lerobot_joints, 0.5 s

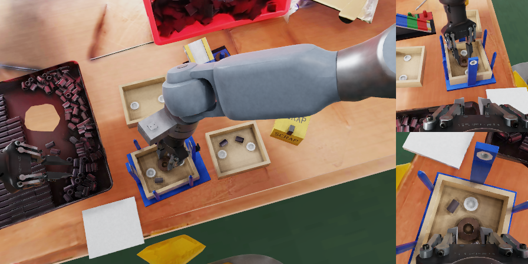R joints 34 81 -90 77 48 -25 -45, 446 99 28, -11 26 -96, 92 39 0, 34. L joints 111 28 -55 -83 -60 -13 66, 445 292 172, -2 -63 -77, -100 4 -1, 22. Camera 210 80 837, 34 -9 -94, -27 -96 0
{"right_j1.pos": 33.5, "right_j2.pos": 81.1, "right_j3.pos": -90.0, "right_j4.pos": 77.1, "right_j5.pos": 48.2, "right_j6.pos": -24.5, "right_j7.pos": -45.3, "right_grip.pos": 33, "left_j1.pos": 111.4, "left_j2.pos": 28.2, "left_j3.pos": -55.3, "left_j4.pos": -83.3, "left_j5.pos": -60.0, "left_j6.pos": -13.1, "left_j7.pos": 65.8, "left_grip.pos": 21}

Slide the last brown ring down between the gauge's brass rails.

{"right_j1.pos": 34.6, "right_j2.pos": 80.2, "right_j3.pos": -89.2, "right_j4.pos": 78.7, "right_j5.pos": 48.7, "right_j6.pos": -25.5, "right_j7.pos": -45.3, "right_grip.pos": 0, "left_j1.pos": 111.4, "left_j2.pos": 28.2, "left_j3.pos": -55.3, "left_j4.pos": -83.3, "left_j5.pos": -60.0, "left_j6.pos": -13.1, "left_j7.pos": 65.8, "left_grip.pos": 23}
